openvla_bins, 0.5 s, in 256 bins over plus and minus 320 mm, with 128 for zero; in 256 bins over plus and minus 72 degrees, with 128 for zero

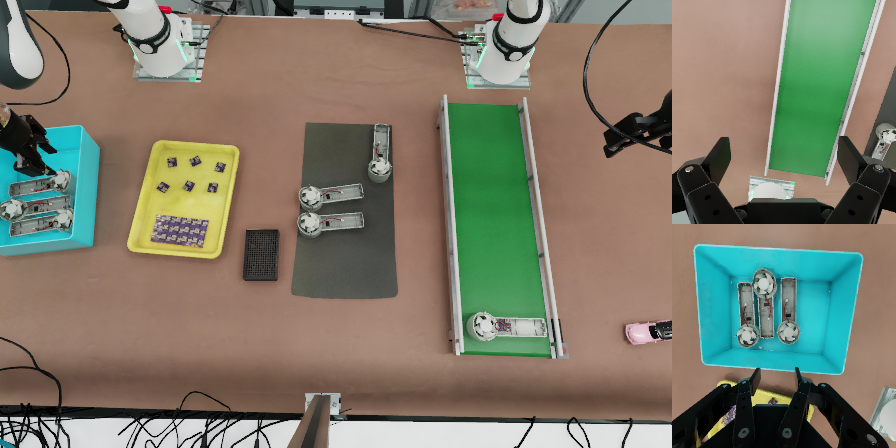R -691 -151 966, 1 34 94, -19 -92 34, 58. L 487 -122 651, 5 28 96, -99 12 1, 89. Camera 1039, 1 -32 -95

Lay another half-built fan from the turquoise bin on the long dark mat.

98 136 151 128 128 128 167 128 128 128 128 128 128 255
